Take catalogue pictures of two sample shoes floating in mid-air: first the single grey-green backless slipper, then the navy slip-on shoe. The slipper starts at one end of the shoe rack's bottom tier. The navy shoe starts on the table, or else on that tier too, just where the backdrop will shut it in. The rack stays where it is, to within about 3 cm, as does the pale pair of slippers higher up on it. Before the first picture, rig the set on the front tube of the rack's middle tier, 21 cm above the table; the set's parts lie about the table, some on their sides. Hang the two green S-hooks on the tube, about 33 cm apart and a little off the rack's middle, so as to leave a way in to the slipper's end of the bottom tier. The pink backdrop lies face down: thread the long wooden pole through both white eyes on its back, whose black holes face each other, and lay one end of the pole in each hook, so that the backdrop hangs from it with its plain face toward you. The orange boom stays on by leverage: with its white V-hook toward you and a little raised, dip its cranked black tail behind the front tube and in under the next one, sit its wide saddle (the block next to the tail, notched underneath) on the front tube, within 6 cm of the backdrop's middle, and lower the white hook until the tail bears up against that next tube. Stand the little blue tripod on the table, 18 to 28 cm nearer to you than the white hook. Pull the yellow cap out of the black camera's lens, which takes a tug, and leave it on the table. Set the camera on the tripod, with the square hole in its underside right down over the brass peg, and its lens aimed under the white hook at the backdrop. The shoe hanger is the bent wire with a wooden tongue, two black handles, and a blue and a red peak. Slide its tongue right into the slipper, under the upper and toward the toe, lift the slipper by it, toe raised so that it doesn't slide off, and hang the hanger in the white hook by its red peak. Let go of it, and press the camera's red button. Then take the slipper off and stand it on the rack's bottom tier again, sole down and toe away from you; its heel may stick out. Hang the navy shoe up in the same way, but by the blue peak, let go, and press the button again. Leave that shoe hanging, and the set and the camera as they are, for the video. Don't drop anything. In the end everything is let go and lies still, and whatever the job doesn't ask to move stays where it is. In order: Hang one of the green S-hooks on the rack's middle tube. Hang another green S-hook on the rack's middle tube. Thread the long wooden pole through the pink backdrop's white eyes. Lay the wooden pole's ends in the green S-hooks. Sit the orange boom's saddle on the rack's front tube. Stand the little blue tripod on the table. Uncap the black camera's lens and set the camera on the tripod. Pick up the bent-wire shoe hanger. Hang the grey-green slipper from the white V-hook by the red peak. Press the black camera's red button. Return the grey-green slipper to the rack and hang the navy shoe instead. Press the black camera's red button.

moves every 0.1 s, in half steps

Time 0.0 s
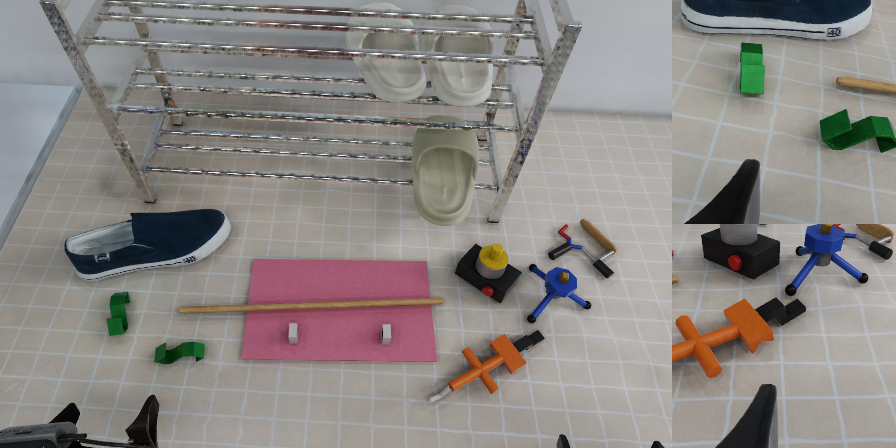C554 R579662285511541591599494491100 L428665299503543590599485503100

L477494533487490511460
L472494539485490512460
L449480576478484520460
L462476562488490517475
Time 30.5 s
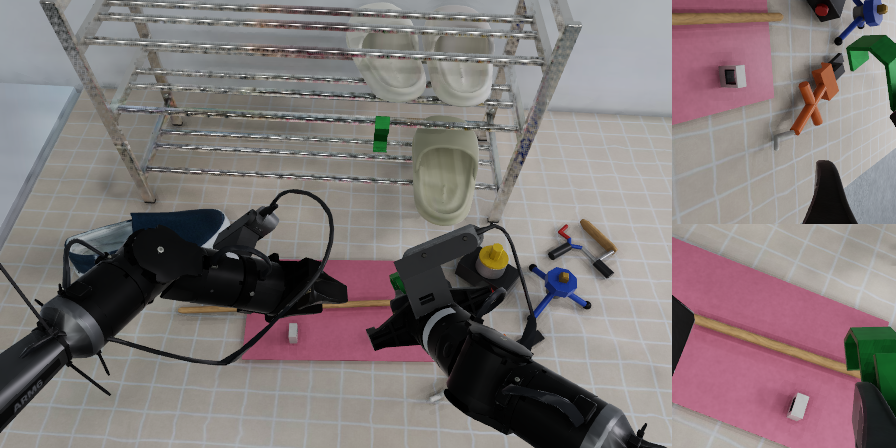C554 R522644326487572569595489530022 L497642323576563517565426483040

R514488497467558570490 L477506488579548540500
R510484497467558570490 L481500496579548540500
R508482495467556572490 L486496503579548540500
R502476496467556572490 L493490513579548540500
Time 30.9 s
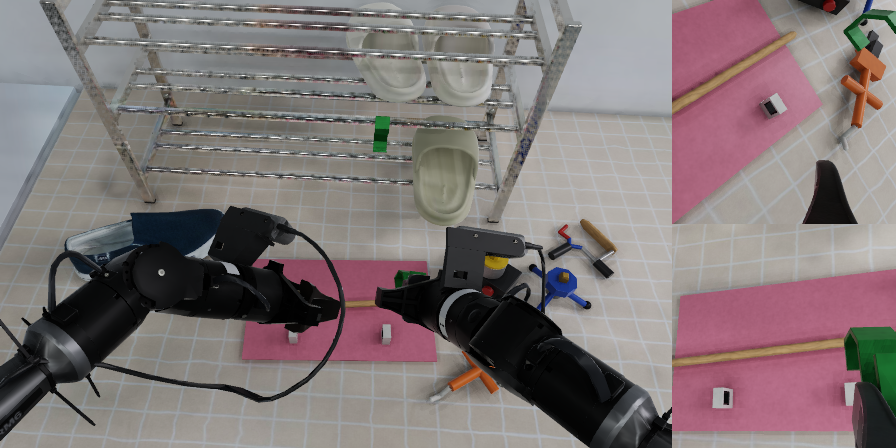C554 R523642326480577561596529495022 L495641321568569525566457438040

R498472496467554572490 L500484520579548540500
R494464499467554574490 L509472531580548538500
R494460501467552574490 L518458538582548536500
R492454503468552576490 L526450540582548536500
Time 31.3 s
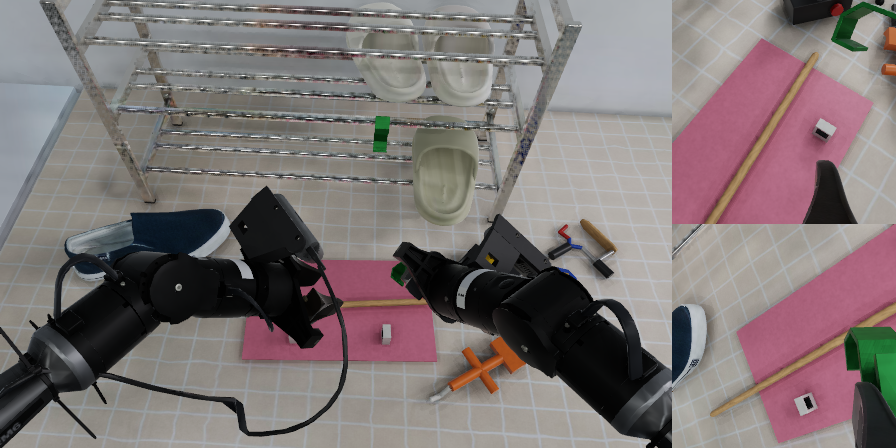C554 R523638328468576556570559460022 L497637324562570535548502412040

R490448503468550576490 L530446539582548536500
R488442505470548576490 L536446537580546536500
R488438505471544573490 L538448534578546534500
R490442505476536563490 L535454529565538529500
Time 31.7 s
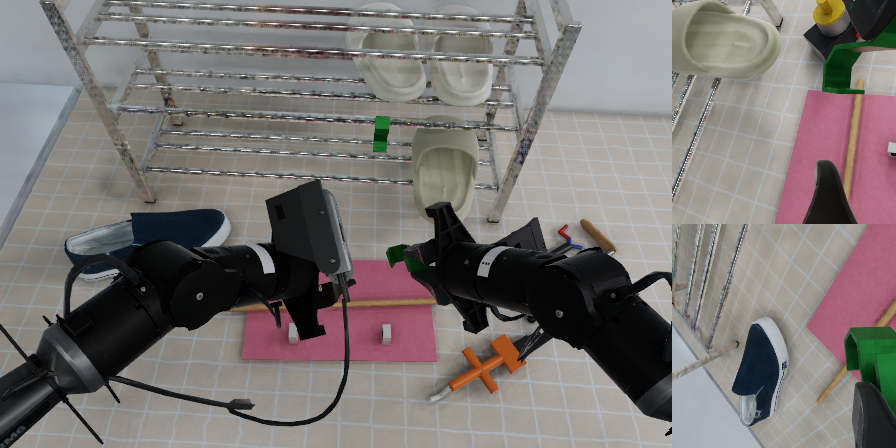C554 R522631330456571555533570437022 L501629328561565546522542412040

R492446503479530554490 L531460523555530523500
R494456501484520540490 L526468517542520516500
R494464497489514531490 L524474516533516513500
R495476494494506519490 L517484512523510508500
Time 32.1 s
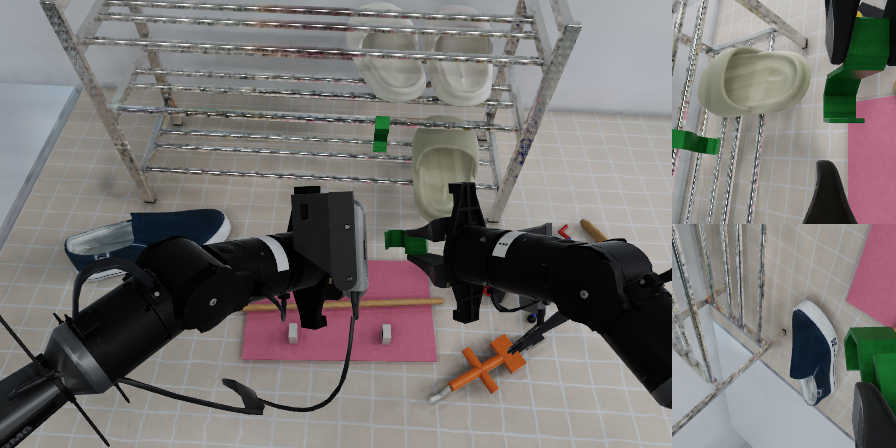C554 R521624332448565556506568427022 L505624331561560552503564423040

R495484492497502510490 L511492511512504503500
R497486492501500506490 L509496509506502499500
R497488492 L507496507
R497488492 L507496507
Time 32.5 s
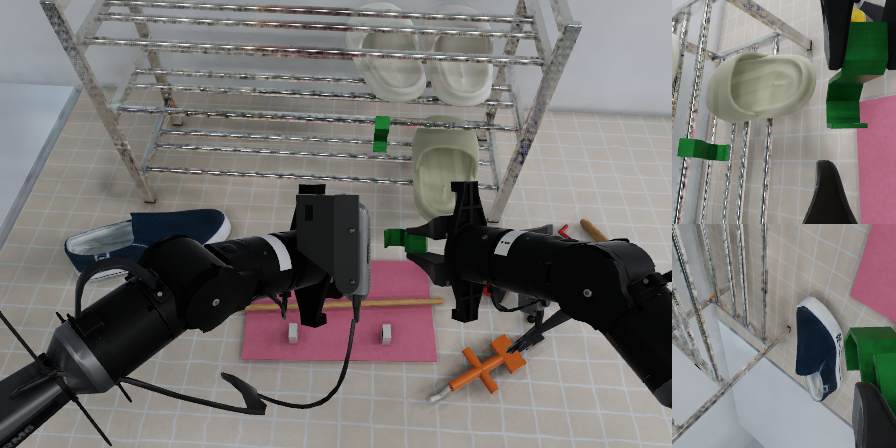C554 R521624332447564556503567426022 L506623331561559553499567426040

R497488492 L507496507
R497492494 L507498505
R498496496 L504498504
hold
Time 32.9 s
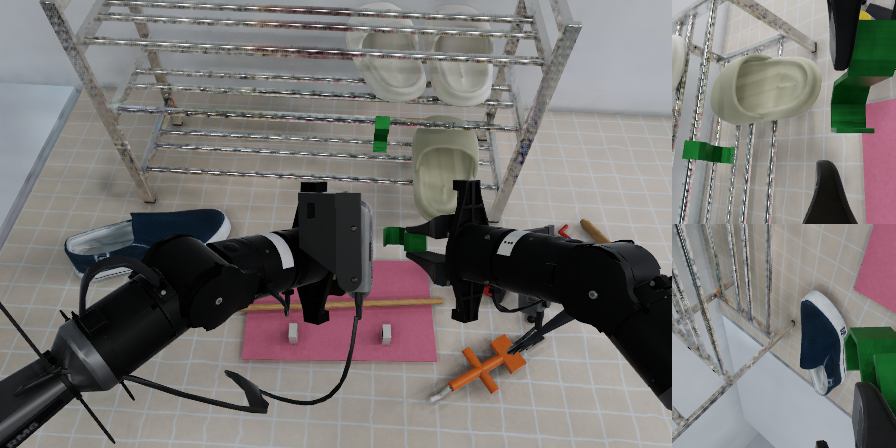C554 R521622331446563556501568426022 L506623332562558553500568427040

hold
hold
L507508505
L513514513
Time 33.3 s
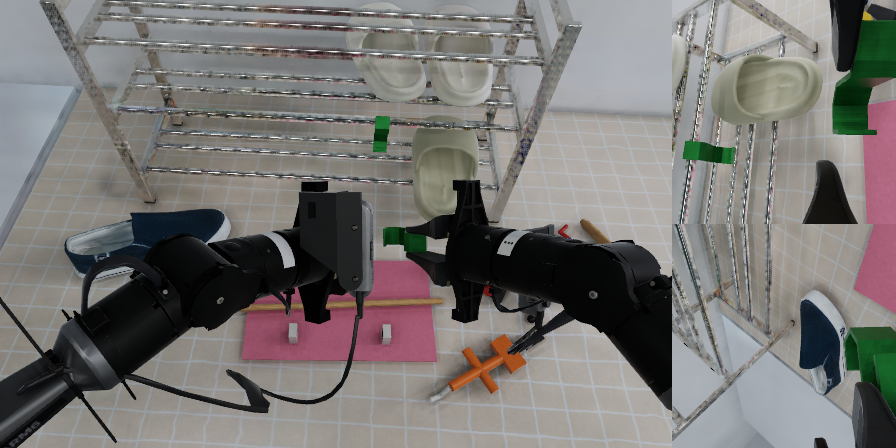C554 R521622331446563556502568426022 L507624333562558554500568427040

L526526521502500498500
L531532527502500496500
L526526521
L522524518
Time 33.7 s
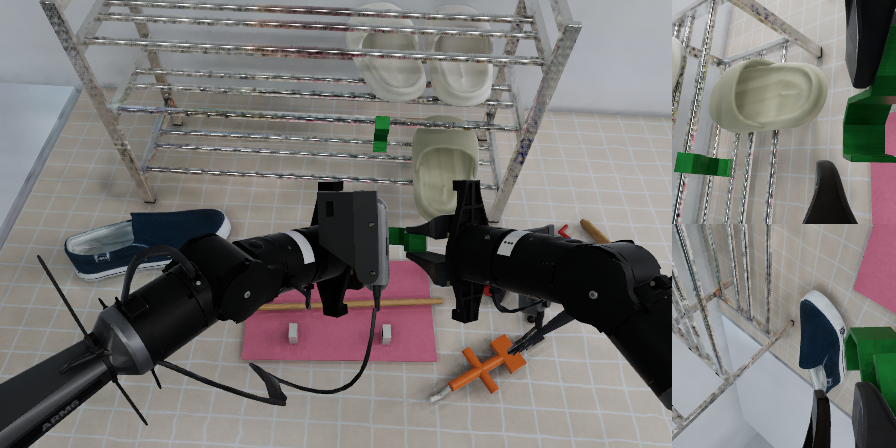C554 R521622331446563556502568426022 L511628337563556554502568427040

L520520516
L515516512
L515512511
L513508511
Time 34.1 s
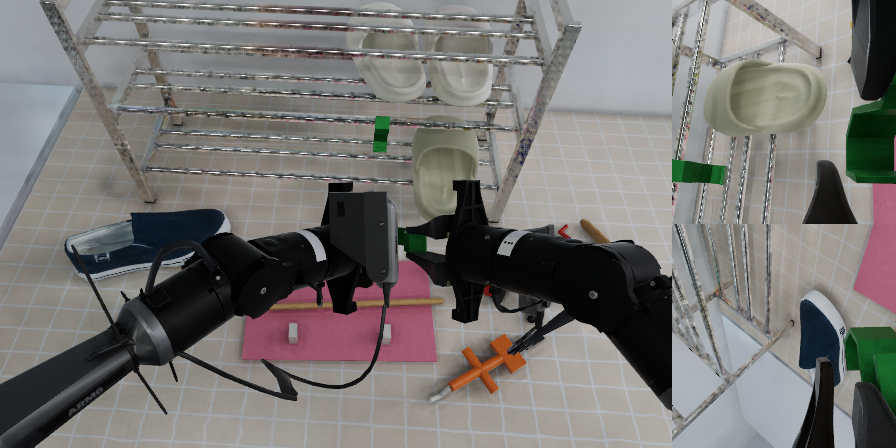C554 R521622331446563556502568426022 L514631339563556554502568427040

L513508511
L511506507
L511508507
L511508507
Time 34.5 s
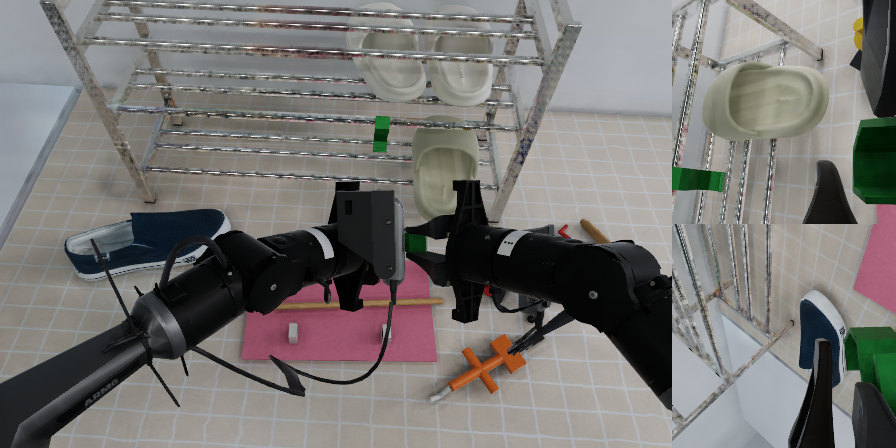C554 R521622331446563556502568426022 L516633340563556554502568427040

L511506507
L507504505
hold
hold
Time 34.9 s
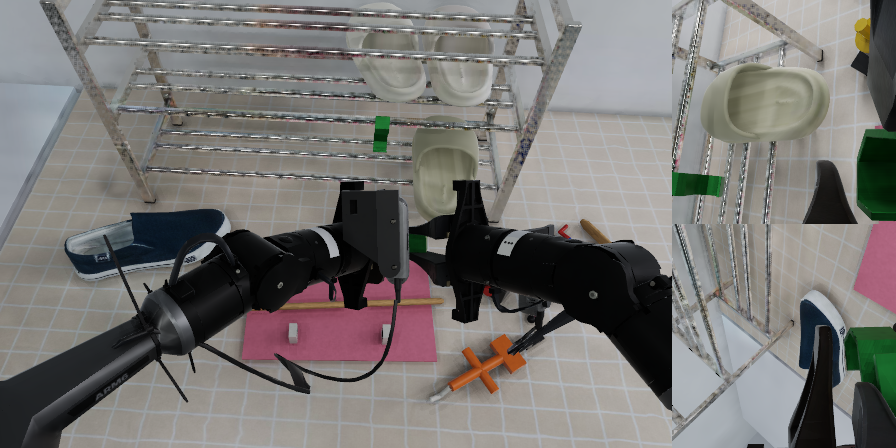C554 R521622331446563556502568426022 L517634341563556554502568427040

hold
L500498498502502500460
L500498500502502500460
L500498500500500500475
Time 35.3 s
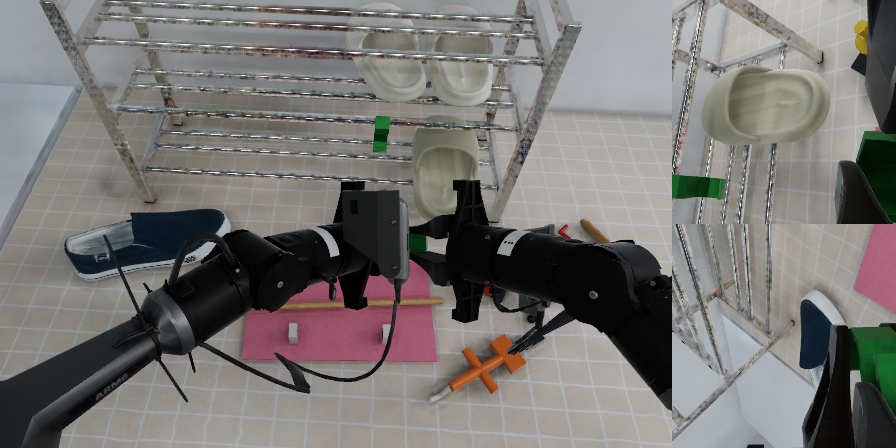C554 R521622331446563556502568427022 L517634341563556554501568427022

L498498500500500500479
L498500500500500500479
L500500500500500500479
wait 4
R500500500498500500520
R500500500498500500520
R500500500500500500516
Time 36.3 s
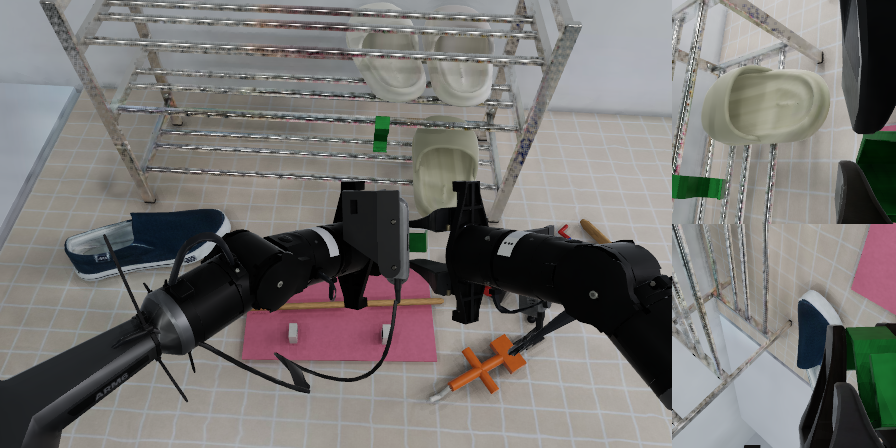C554 R521622331446563556502567426039 L517634341563556554501568427022

hold
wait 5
R507490493 L489500513498494496490
R514482484 L481500526495488494490
R529472473502496496500 L456504559487470487490
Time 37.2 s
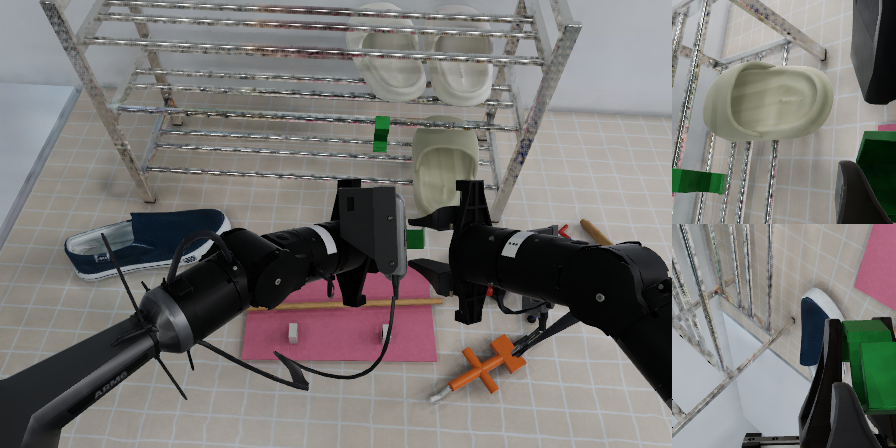C554 R522620330446562556502568427040 L516634343562556555505567426022

R542468463503492488500 L433506587480456482490
R538492480511474469500 L405508610475442474490
R528514499519460454500 L386510622475434470490
R522538518524448441500 L372512622474432466490
